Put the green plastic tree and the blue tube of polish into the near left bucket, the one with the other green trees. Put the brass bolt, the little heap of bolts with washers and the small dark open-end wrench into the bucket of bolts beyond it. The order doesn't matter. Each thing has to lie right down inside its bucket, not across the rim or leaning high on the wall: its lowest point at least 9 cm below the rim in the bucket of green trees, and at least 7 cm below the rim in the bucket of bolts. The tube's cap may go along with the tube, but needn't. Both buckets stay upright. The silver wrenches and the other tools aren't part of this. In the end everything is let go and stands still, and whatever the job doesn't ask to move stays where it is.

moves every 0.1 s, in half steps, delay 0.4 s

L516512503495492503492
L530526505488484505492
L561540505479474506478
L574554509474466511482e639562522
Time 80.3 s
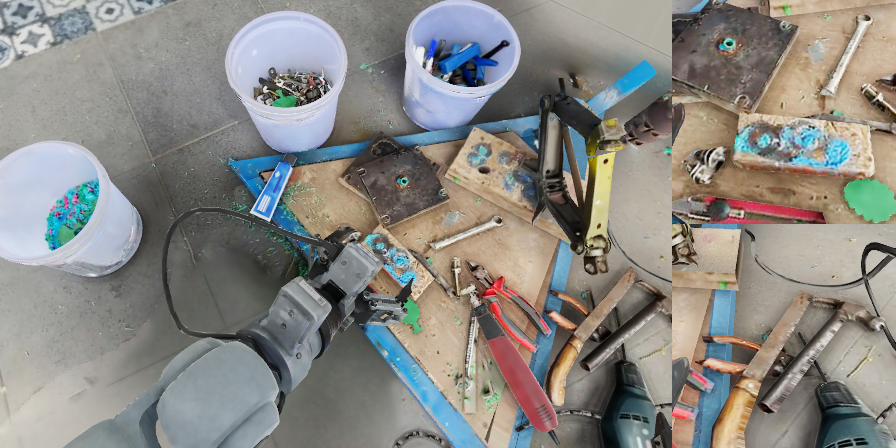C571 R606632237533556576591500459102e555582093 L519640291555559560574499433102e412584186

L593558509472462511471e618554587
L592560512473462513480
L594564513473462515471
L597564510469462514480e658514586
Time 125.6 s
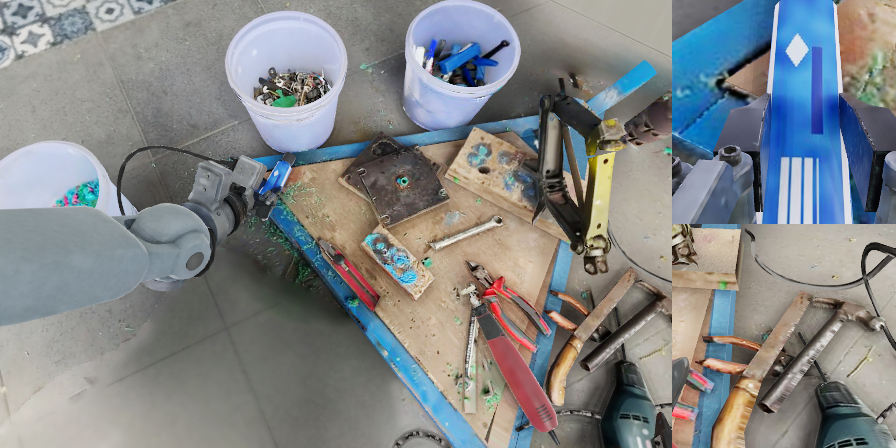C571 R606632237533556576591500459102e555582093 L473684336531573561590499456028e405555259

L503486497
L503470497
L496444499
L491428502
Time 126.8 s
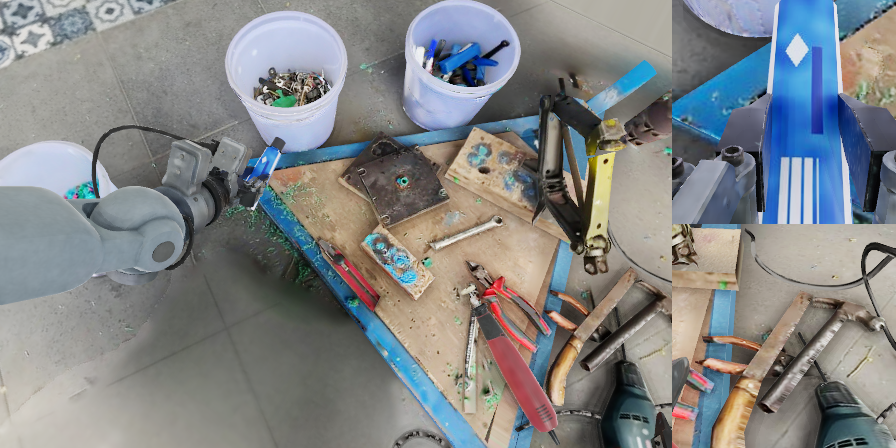C571 R606632237533556576591500459102e555582093 L470668335530574561590500456028e397542259

hold
hold
hold
hold
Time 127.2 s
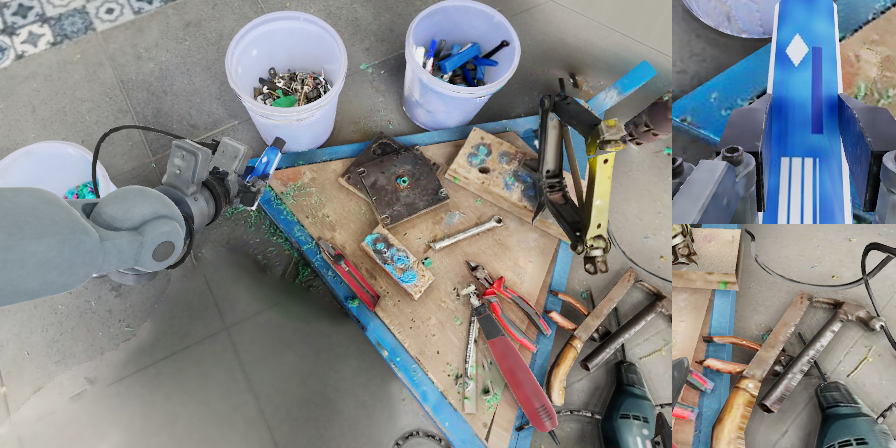C571 R606632237533556576591500459102e555582093 L470668335530574561590499456028e396542258

hold
L480486496496494501490
L463472491492488500490
L433448487485478500490
L415434477482470499490
L405422474479468500490
L406422471477466500490
L406420473477466500490
L404418472477466500490
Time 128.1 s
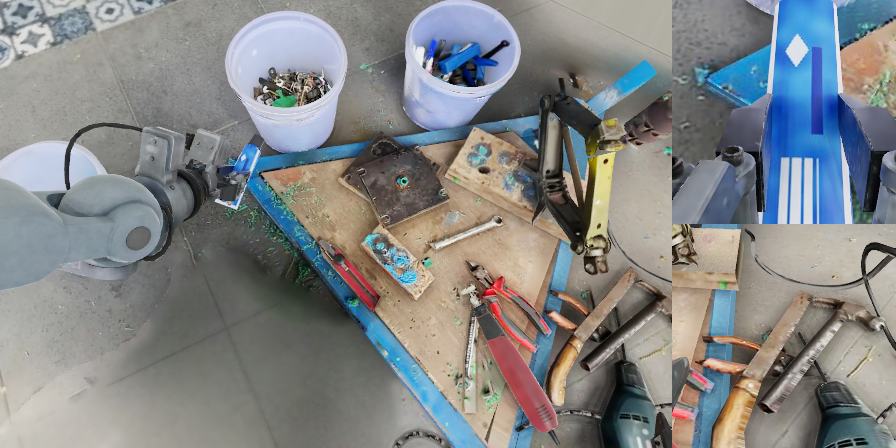C571 R606632237533556576591500459102e555582093 L462663334525577558594496465028e392535257

L397420474477466500490
L396422478479466500490
L388436478477464500490
L384448475477464500490
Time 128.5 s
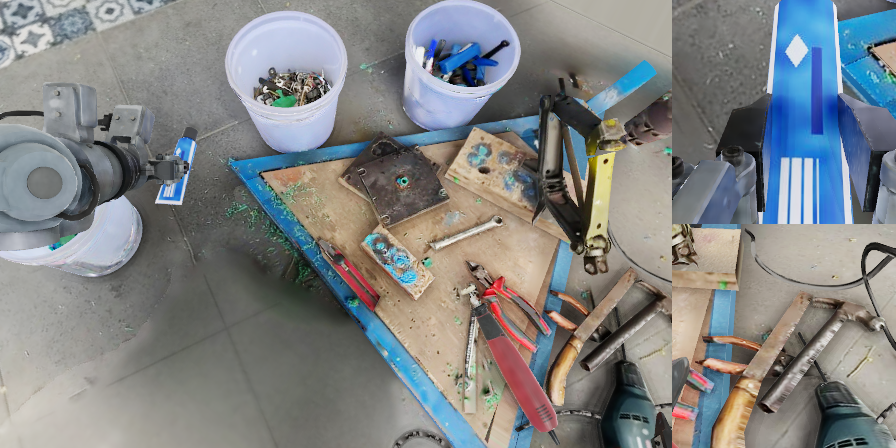C571 R606632237533556576591500459102e555582093 L439646328509587547600492494028e385511253

L371464477479462500490e508444486
L363478477479462502490e509460492
L375514478480468503490
L390540483482472503490
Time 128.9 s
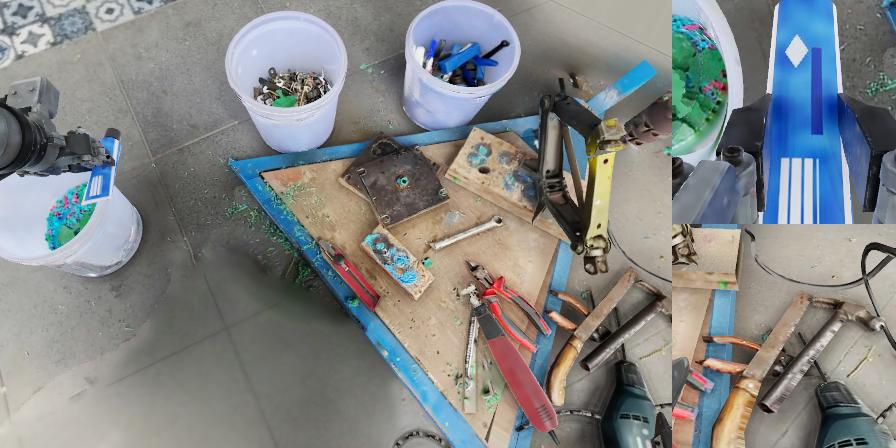C571 R606632237533556576591500459102e555582093 L421634323501594534598492518028e384494247

L436576485489484501490
L470594497498494501490
L492604498
L492604498
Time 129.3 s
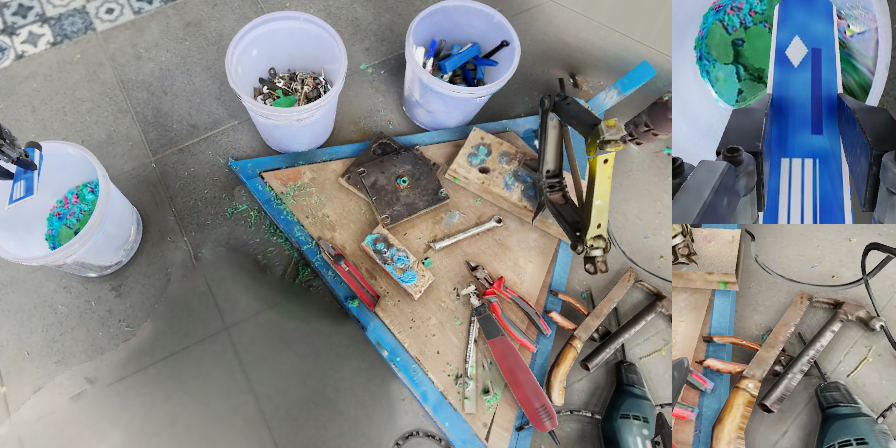C571 R606632237533556576591500459102e555582093 L394631317494598517590497545027e385489246

L489602501
L489602501
L489584501
L487566502
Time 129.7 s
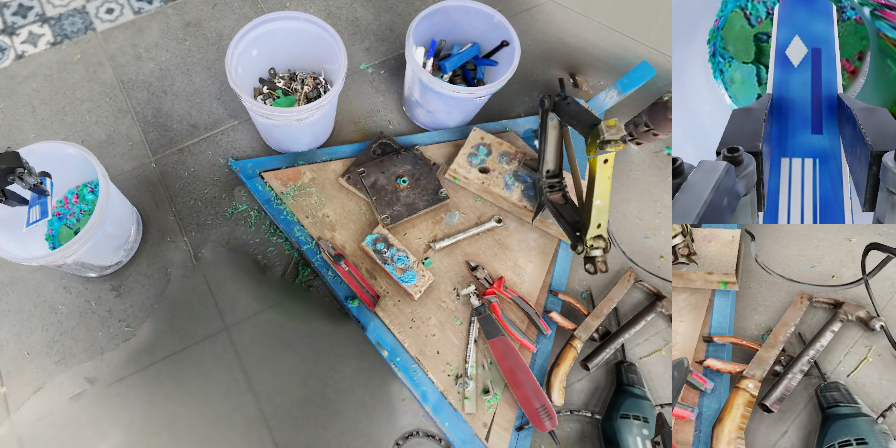C571 R606632237533556576591500459102e555582093 L390650316494599514588499548027e385503251

L486548504
L491538502
L493524502499500502519
L494512500500500500519
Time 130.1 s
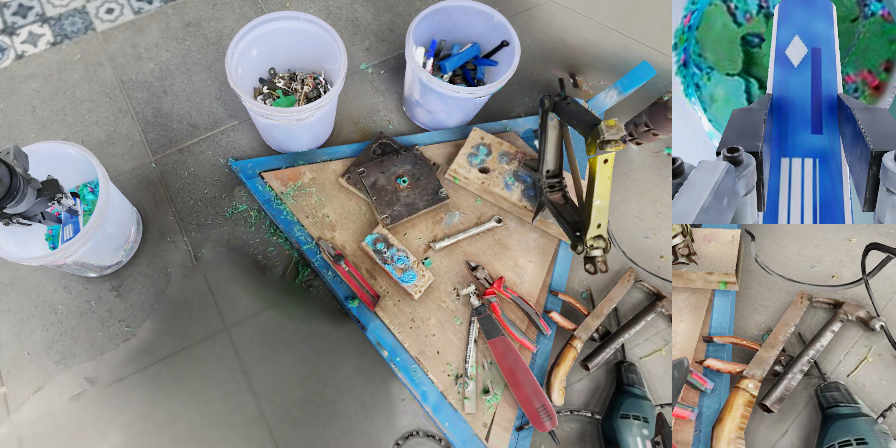C571 R606632237533556576591500459102e555582093 L390667316494599513588499548027e386517254

L493504502500498500516
L496502501500498500505
hold
hold
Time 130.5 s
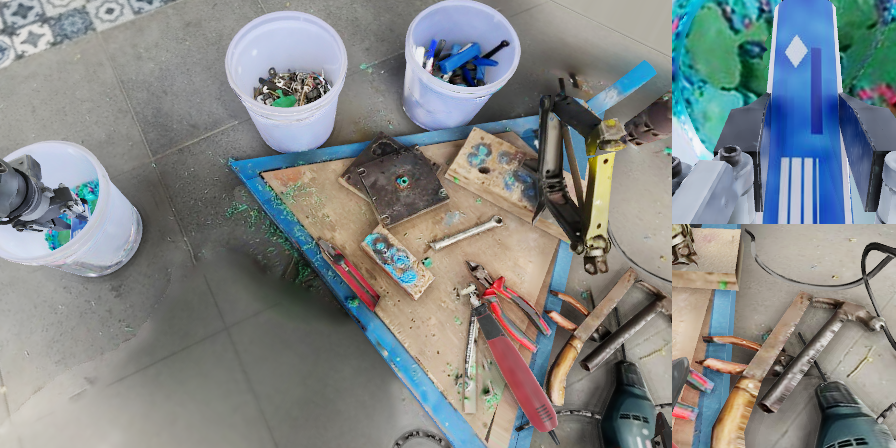C571 R606632237533556576591500459102e555582093 L389675316493599513587499549035e388525255

hold
L499480498
L501456498
L501422498
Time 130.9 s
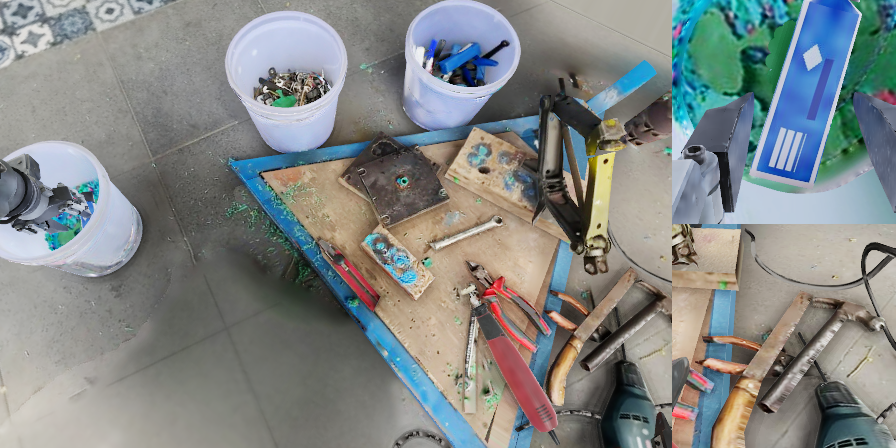C571 R606632237533556576591500459102e555582093 L388675317493599514587499549045e388525255

L506404495
L509394496
L512394495
L514398496
L511402497
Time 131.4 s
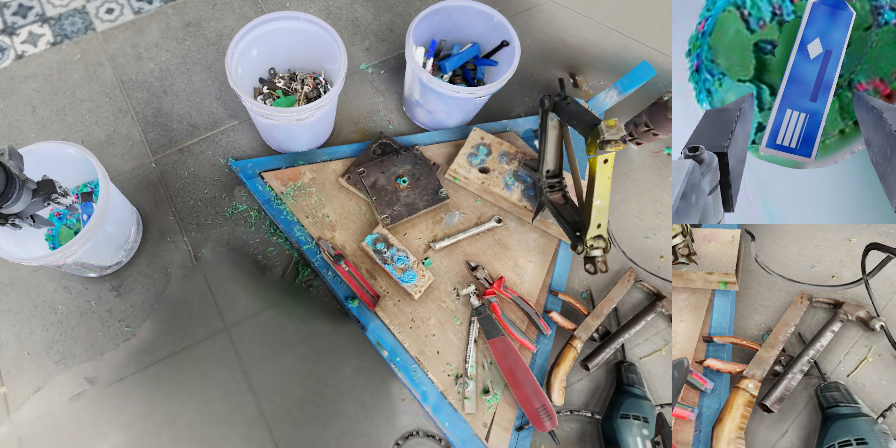C571 R606632237533556576591500459102e555582093 L388665316493599513587500550045e386515253

L511426497
L511448499
L509476496
L506490502
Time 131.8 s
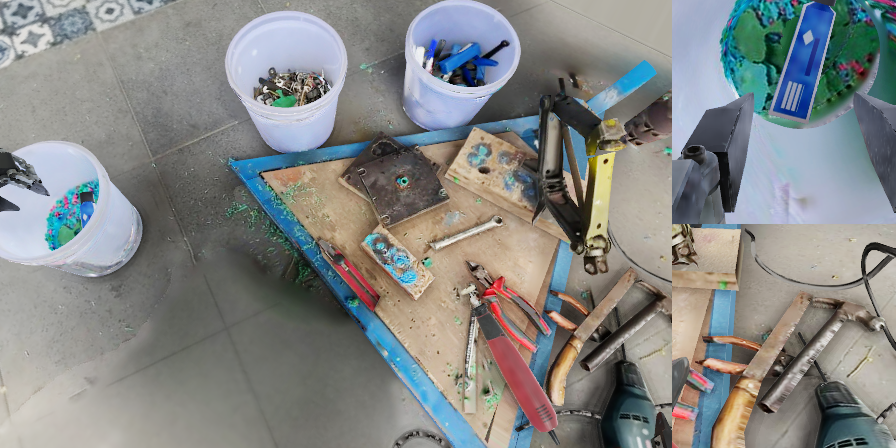C571 R606632237533556576591500459102e555582093 L388644315493599513587500550045e384498250

L504498501
hold
hold
hold
